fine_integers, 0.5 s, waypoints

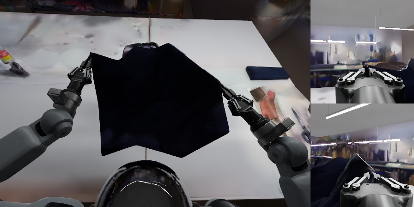R 427 -301 489, 86 51 8, 51 -86 0, 9. L 578 241 494, 97 -22 14, -22 -98 0, 12. Camera 2 -4 972, 58 -5 -81, -2 -100 4
42712,-30067,48883,-18340,-5053,-19801,938,57778,24059,49388,19460,-2183,22434,1222

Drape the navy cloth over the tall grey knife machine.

42915,-30705,49124,-18366,-4946,-19970,0,57796,24416,49351,19515,-2063,22438,0
